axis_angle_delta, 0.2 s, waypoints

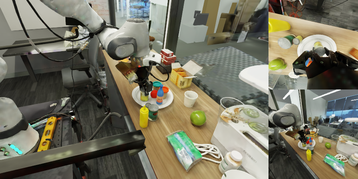R 593 25 56, 13 2 -99, -18 98 0, 43. Camera 361 -532 505, 25 77 -59, 95 -31 0

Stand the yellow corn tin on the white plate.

position: -0.2 0.0 0.1; rotation: -0.05 -0.13 0.99 0.1; gripper: 0.3
